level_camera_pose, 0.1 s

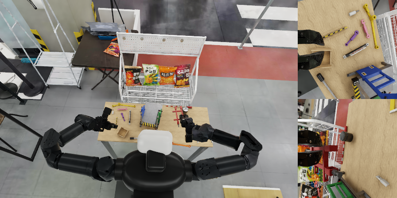R 299 1191 574, 0 69 73, -99 7 -7, 9. L -240 1286 519, 32 89 31, 88 -17 -44, 19. Camera 1408, 2 85 52, 100 -3 0
R575798393500569573401507493009 L440822380532589531588483456019

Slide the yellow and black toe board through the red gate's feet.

R568793393495568573401509486000 L439823381527592528592485463017
